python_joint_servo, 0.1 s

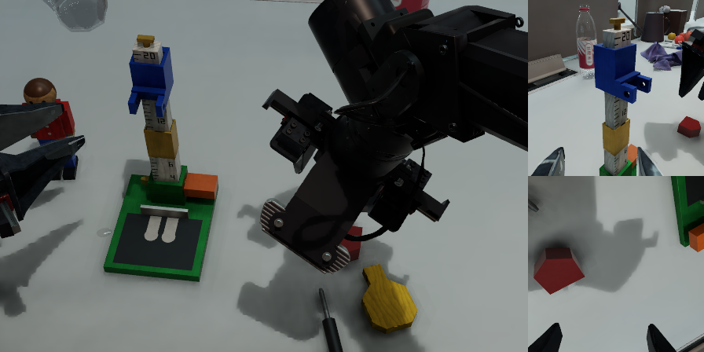R joints 33 110 86 -42 0 -121, 392 -59 101, 33 23 -92, 40 85 35, 55. L joints 3 101 31 68 56 4, 390 183 156, 61 -79 -4, -79 -61 1, 43. Camera -31 -29 623, 63 5 -77, 7 -100 0
right.servo_j([0.577, 1.912, 1.509, -0.728, 0.007, -2.109])
right.gripper.move(0.055)
left.servo_j([0.055, 1.770, 0.547, 1.183, 0.975, 0.063])
left.gripper.move(0.043)

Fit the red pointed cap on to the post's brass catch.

right.servo_j([0.615, 2.016, 1.576, -0.857, 0.169, -2.356])
right.gripper.move(0.056)
left.gripper.move(0.045)
